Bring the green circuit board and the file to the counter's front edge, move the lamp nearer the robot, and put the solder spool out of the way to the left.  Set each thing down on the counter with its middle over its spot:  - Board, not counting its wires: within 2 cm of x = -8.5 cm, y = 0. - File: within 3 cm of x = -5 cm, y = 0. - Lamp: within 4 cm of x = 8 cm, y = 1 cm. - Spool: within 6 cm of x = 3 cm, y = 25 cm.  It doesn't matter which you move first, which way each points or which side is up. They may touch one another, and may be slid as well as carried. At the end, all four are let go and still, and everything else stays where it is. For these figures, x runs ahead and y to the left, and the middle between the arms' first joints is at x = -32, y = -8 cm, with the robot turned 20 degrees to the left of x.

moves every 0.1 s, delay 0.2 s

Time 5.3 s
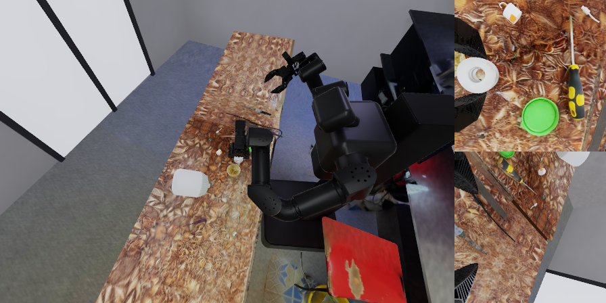C557 R552710488423559476471501596095e647720467 L512738384503597525600499492049e539688303

L485487442e517483445
L483493440
L485502440
L488511441
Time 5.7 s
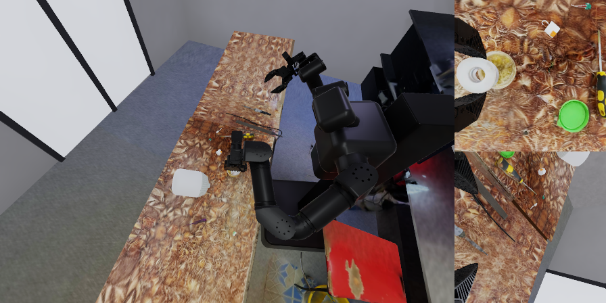C557 R552710488423559476471501596095e647720467 L506732361502597525600500492049e544682283

L489515443
L492524459e524502473
L495531475e517505484
L499529489
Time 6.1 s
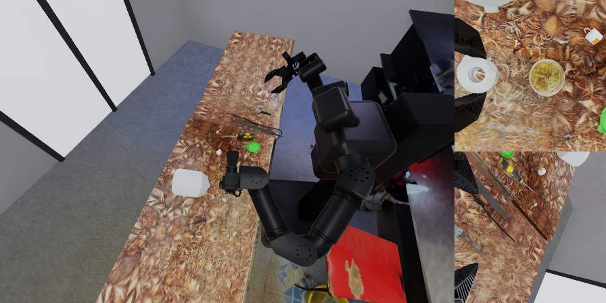C557 R552710488423559476471501596095e647720467 L501736339502597526600501492049e555683267

L501524495
L502517499
L501512500
L500506500
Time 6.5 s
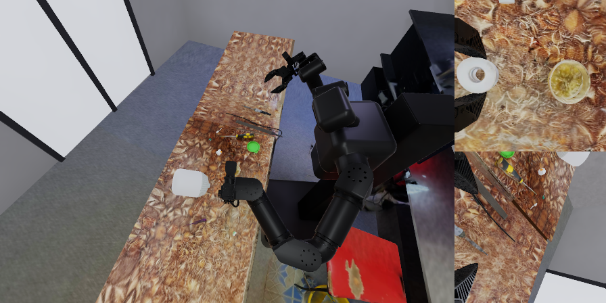C557 R552710488423559476471501596095e647720467 L500746334502597525600500492049e559685264

L500502500
hold
hold
L500500501500500501515
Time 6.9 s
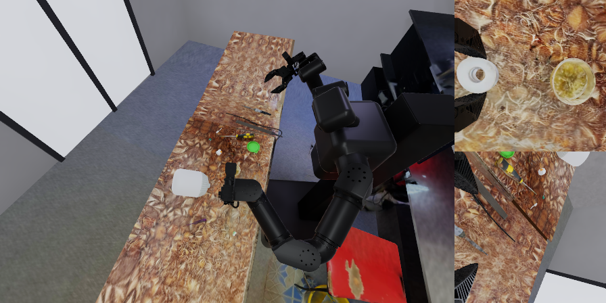C557 R552710488423559476471501596095e647720467 L500749334502597525600500492049e559686264

L500500500500500501515
L501500500500500500513
L500500500500500500506
hold
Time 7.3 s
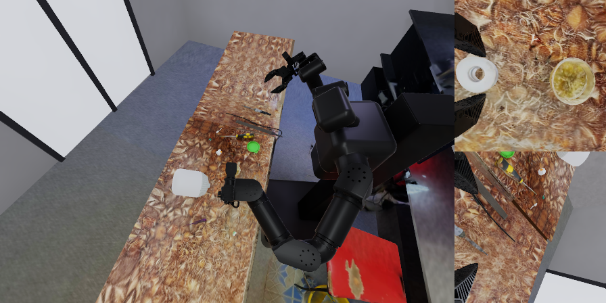C557 R552710488423559476471501596095e647720467 L500749334502597525600500492059e559686264

hold
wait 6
R495501496501498499500 L500493498
R491502493502497498500 L500487496
R480506484504493496492 L500471489
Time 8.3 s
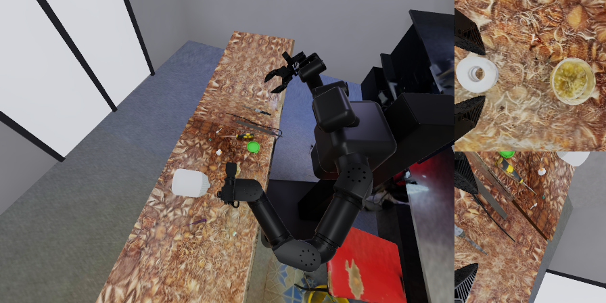C557 R552710487423559476471501596095e647720468 L500749334502597525600500492063e559686264

R471508476506489495492e491482528 L501460484
R461510467508485493485e480476539 L509460469506495502500
R458512465509484492488 L519466457512491502500
R455511462509483492484 L525473446512489501500
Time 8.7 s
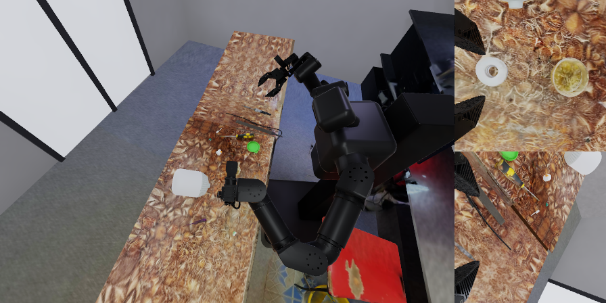C557 R542713480430565472461497592088e643715476 L502737329502596527600500493063e563680260

R454510463510483492489 L527476446511490501500
R453509463510482492485 L527479447511490501500
R453509464510483492489 L526480447510490501500
R452507466510484493485 L521485453507491500500
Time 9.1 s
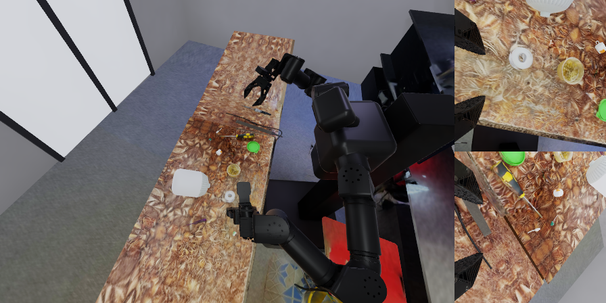C557 R524719465446577466439493579071e624704491 L512725311496589546600502506063e588668244

R452505467510484494490 L517490461506492499500
R450503468511484494485 L512494476504495499500e523474504
R448502466511483494489e427468483 L507496483502496500500e514482504
R446502462511482493485e425472472 L504499492
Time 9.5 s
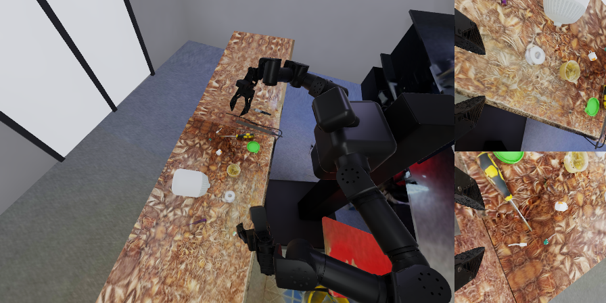C557 R507726450464587465422493562055e597691495 L520719295490583555599501516063e609650242

R445503461510482493489e428475462 L501501496
R447503461509483494485
R450505462509484494489
R459515467508487494488
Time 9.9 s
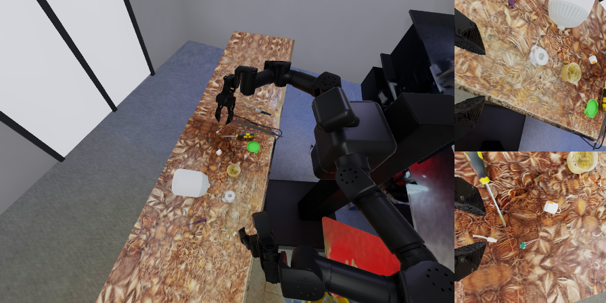C557 R485730434485595473407496537037e568681481 L522718293489582556598501518063e612646243

R467524472507489495492
R483530484504494497495
R495531493
R500524500
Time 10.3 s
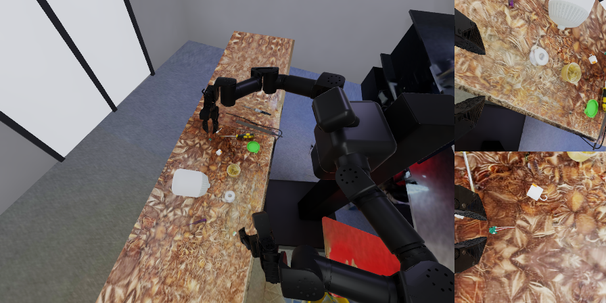C557 R472737425494598479403499522026e554678466 L522718293489582556598501519063e612646243

R502517500
R501508499
R500503499
hold
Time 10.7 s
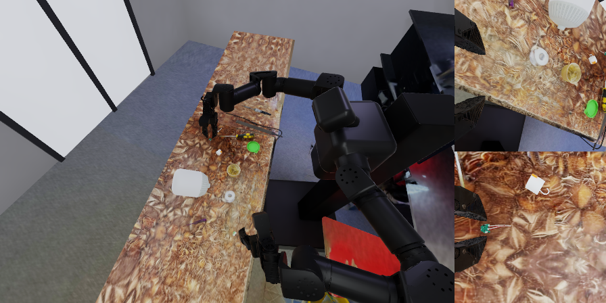C557 R472745424495598480402499522025e553681463 L522718292489582556598501519063e612646243

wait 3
R500501500
R500502500
R500503500
R500503500
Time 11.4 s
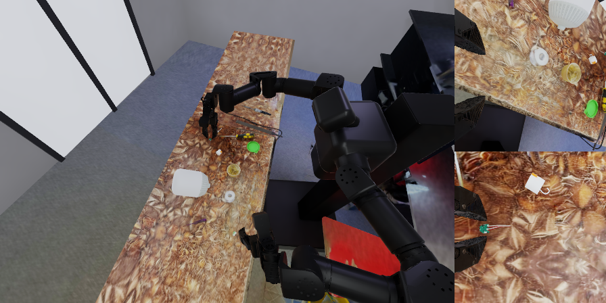C557 R472746424495598480402499522025e553681463 L522718292489582556598501519063e612646243

R500503500
R500503499
R500503499
R500503500
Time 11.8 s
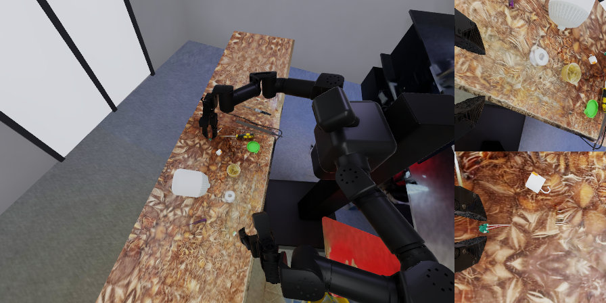C557 R471747424495598480402499522025e553682462 L522718292489582556598501519063e612646243

R500503500
R501503500
R501503499
R501503500
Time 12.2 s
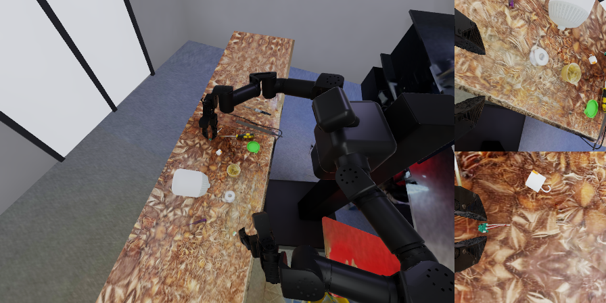C557 R471748424495598480402499522025e553682462 L522718292489582556598501519063e612646243

R500503500
R500503500
R500503500
R500502499
